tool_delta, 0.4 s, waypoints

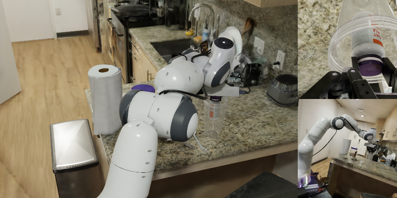R 291 726 1271, 7 90 43, -99 1 14, 37. Camera 912, 0 50 87, 100 0 0

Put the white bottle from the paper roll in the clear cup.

R509501518499500500463
